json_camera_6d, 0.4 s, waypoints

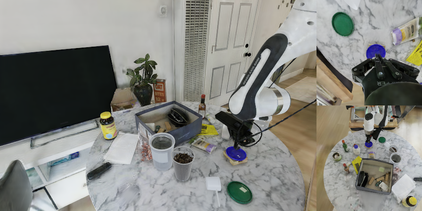R 363 189 702, 5 89 44, -35 -40 85, 7. Camera 577, -5 -89 -45
{"arm": {"position": [0.363, 0.189, 0.702], "rotation": [-0.935, 0.196, -0.296, -0.352, -0.401, 0.846], "gripper": 0.007}}

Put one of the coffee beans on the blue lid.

{"arm": {"position": [0.362, 0.192, 0.704], "rotation": [-0.935, 0.194, -0.297, -0.351, -0.400, 0.847], "gripper": 0.000}}
